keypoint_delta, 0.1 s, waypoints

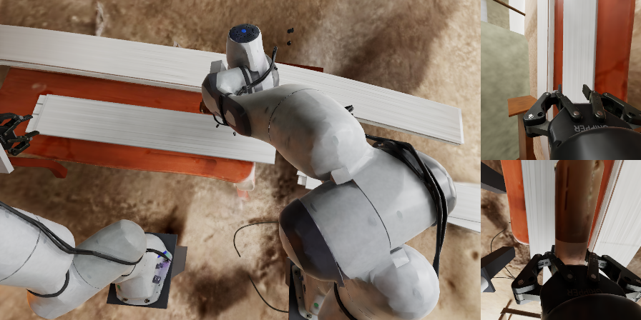R 10 811 422, 0 100 -4, 9 4 99, 66. L -708 808 362, 36 60 71, -8 78 -62, 55. Camera 948, 0 96 28, 100 0 0

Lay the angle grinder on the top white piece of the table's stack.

R421512458504504550497497470 L501500500499497504499504498
